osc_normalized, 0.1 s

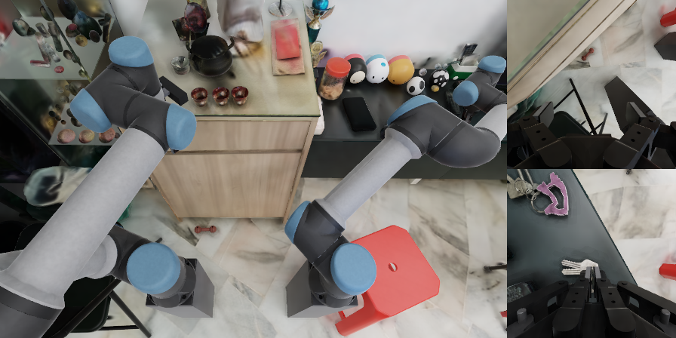R 619 -880 176, -13 -22 -97, -87 49 0, 3. L 324 253 442, -3 1 -100, -67 -74 1, 85. Camera -152 18 1104, 51 -2 -86, 0 -100 2

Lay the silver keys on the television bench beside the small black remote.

[0.000, 0.000, -0.006, 0.000, 0.000, 0.000, 1.00, 0.000, 0.000, 0.000, 0.000, 0.000, 0.000, -1.00]
